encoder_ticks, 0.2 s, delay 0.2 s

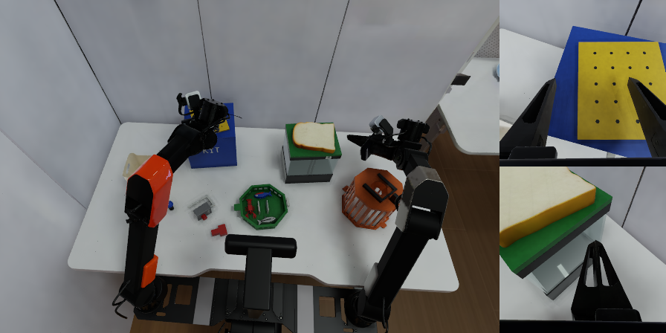R joints -13 117 -87 9 58 -35, 480 -288 177, 58 74 -34, 79 -62 0, 0. L joints -27 119 -114 33 41 -29, 493 212 219, 80 32 -50, 38 -93 1, 70. Camera -150 5 933, 55 3 -84, 6 -100 0
1905,3381,1054,2151,2705,1653,0,1741,3403,753,2426,2513,1720,70

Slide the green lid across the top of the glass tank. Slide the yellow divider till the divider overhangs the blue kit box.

1905,3381,1054,2151,2705,1653,0,1738,3409,749,2430,2514,1720,70
